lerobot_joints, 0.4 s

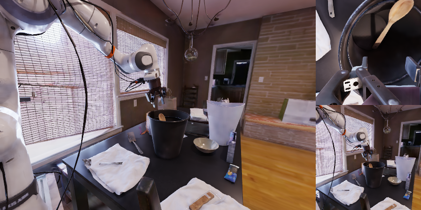R joints 1 5 1 -112 -6 130 107, 639 8 343, 22 -6 -97, 96 -18 23, 62. Camera 89 -526 510, 70 69 -22, 70 -71 1
{"j1.pos": 0.8, "j2.pos": 5.2, "j3.pos": 1.2, "j4.pos": -111.7, "j5.pos": -6.2, "j6.pos": 130.0, "j7.pos": 107.0, "grip.pos": 70}

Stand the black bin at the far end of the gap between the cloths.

{"j1.pos": 1.2, "j2.pos": -9.3, "j3.pos": 0.0, "j4.pos": -135.0, "j5.pos": -7.6, "j6.pos": 144.7, "j7.pos": 107.5, "grip.pos": 70}
